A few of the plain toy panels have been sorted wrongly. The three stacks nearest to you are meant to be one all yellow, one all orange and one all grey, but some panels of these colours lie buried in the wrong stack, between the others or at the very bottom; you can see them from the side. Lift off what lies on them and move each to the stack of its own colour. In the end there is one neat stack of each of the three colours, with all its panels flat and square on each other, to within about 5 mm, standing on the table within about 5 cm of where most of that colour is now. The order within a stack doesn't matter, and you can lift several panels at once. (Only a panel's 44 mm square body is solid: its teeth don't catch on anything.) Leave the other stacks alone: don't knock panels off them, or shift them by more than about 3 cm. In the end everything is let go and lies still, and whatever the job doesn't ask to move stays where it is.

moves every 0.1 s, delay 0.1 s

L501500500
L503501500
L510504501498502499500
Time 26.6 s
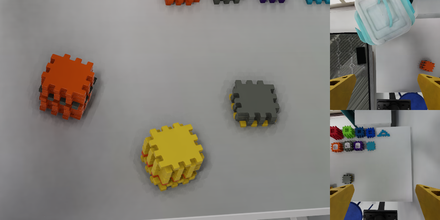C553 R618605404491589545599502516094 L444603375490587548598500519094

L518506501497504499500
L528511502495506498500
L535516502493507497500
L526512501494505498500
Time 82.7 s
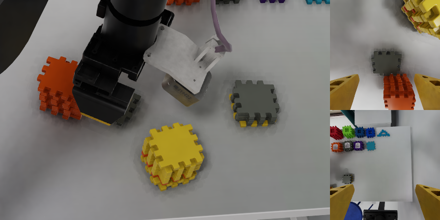C553 R618605404491589545599502516094 L518670380501600503468503405084

L501501499
hold
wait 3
L500502500
L500503501
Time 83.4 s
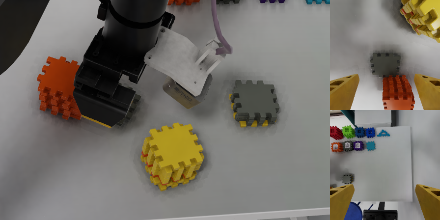C553 R618605404491589545599502516094 L518671379501600503468503405084

L500507500
L500510501500501501500
L499508500
L499508500
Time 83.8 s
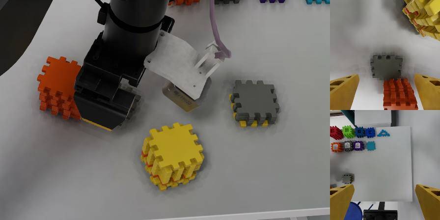C553 R618605404491589545599502516094 L518673380501600502468503405084

L499507500
L499507500
L499507500
L499507500
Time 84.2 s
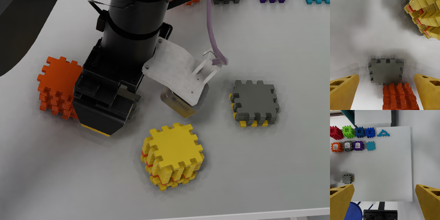C553 R618605404491589545599502516094 L518676380501600502468503405084

L499506500500501500488
L498505500500501500488
L499503500500501500493
hold
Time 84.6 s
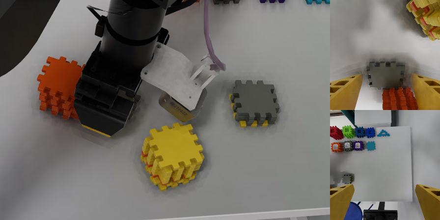C553 R618605404491589545599502516094 L518678380501600503468503405073

hold
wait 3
L499501501
L499502501
L499502500500500501466
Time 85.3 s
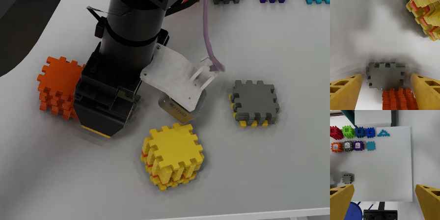C553 R618605404491589545599502516094 L518678380501600503468503405073

L499501500500500501466
L499501501501500501483
L499501502501500501495
hold
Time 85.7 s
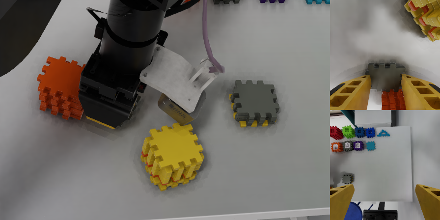C553 R618605404491589545599502516094 L518678379501600502467502405043

hold
L502496503502500500506
L505492504
L509475504502499499500
L512459504503498499500
L528446508504494498500
L540440513505489497500
L549452515505484496500
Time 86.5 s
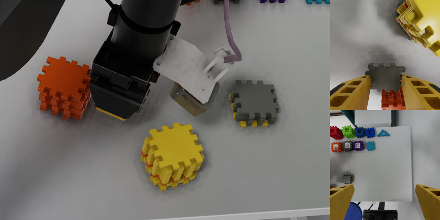C553 R618605404491589545599502516094 L524666379500600500468500405043

L548473513504481497500
L538488508501481499500
L537491507500481500500
L541489509501480499500
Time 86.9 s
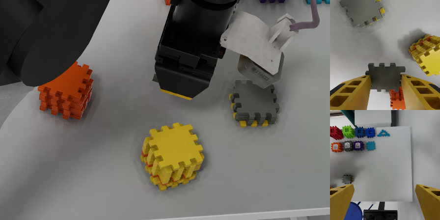C553 R618605404491589545599502516094 L538662381500600501482501402043

L538488510502482498500
L537490508502482498500
L535489508502483498500
L534490508502484498500
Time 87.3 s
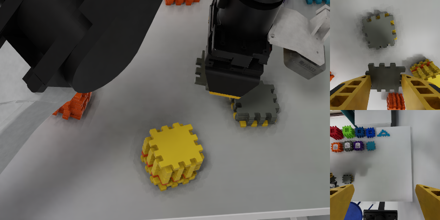C553 R618605404491589545599502516094 L551662384500600501499501400043

L527490505502487498500
L522492504502488498500
L518491504503490497500
L517492504503491497500
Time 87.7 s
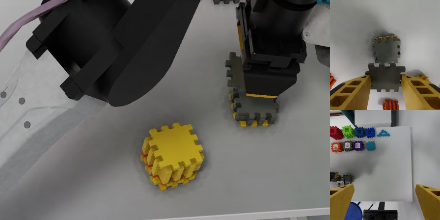C553 R618605404491589545599502516094 L558663385500600502507502400043

L514492503502492498500
L511492502502494498500
L508495501502495499500
L505496501501497500500
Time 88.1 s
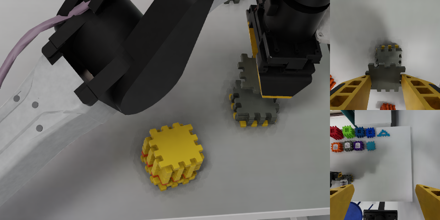C553 R618605404491589545599502516094 L561663385501600502512502401043

L504497501
L503498501
L502497501
L501495500
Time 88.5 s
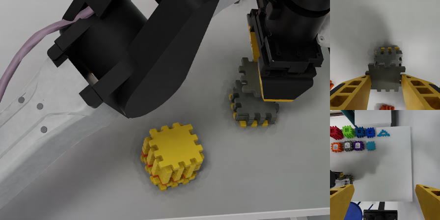C553 R618605404491589545599502516094 L561665386500600502512502401043

L501495500
L500495499
L500495499
L500495499
L501494500
L501494500
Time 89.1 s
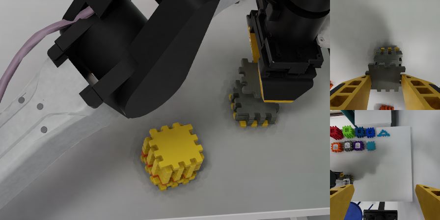C553 R618605404491589545599502516094 L561665385500600502513502401043

L500494501
L500494501
L500494501
L500494501
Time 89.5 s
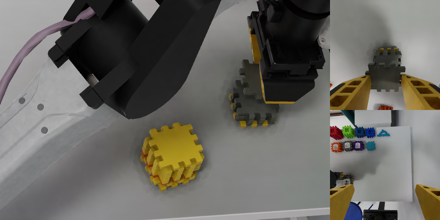C553 R618605404491589545599502516094 L561665385500600502514502401043

L500495501
L500495501
L501496500
L501498499
L502503498
L502508497
L500508497
L499508497
L499506499
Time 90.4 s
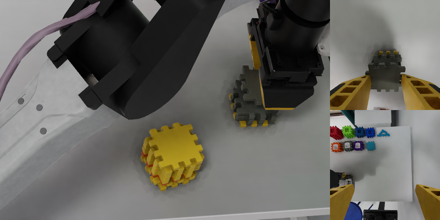C553 R618605404491589545599502516094 L562668385500600502514502401043

L499505499
L499506499
L499506499
L499504499
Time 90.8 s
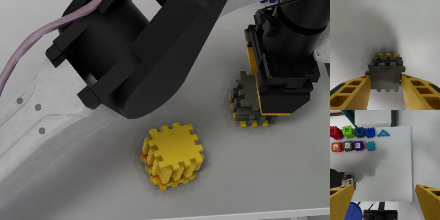C553 R618605404491589545599502516094 L562671385500600502514502401043

L499503499
L499502499
hold
hold
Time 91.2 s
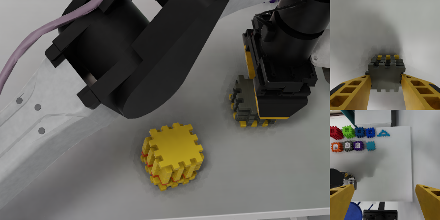C553 R618605404491589545599502516094 L562672384500600502514502401043

hold
L500498500
hold
hold
